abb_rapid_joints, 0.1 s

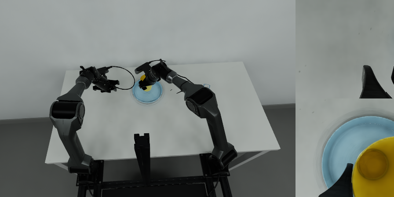R joints 34 131 -106 2 48 -4, 449 2 85, 33 23 -92, 56 -83 0, 70. L joints -5 109 -77 -23 49 5, 411 201 98, 23 -28 -93, 1 -96 29, 30. Camera -173 23 940, 52 -2 -85, -6 -100 -1
T_ROB_R: MoveAbsJ [33.7,130.7,-106.4,2.2,48.2,-4.0], vmax, fine, tool0;
T_ROB_R: g_MoveTo 70.3;
T_ROB_L: MoveAbsJ [-5.2,109.4,-76.9,-22.7,49.0,4.6], vmax, fine, tool0;
T_ROB_L: g_MoveTo 29.9;

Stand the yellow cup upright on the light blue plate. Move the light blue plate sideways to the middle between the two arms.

T_ROB_R: MoveAbsJ [33.0,131.7,-107.1,2.3,48.2,-3.6], vmax, fine, tool0;
T_ROB_R: g_MoveTo 62.9;
T_ROB_L: g_MoveTo 29.6;
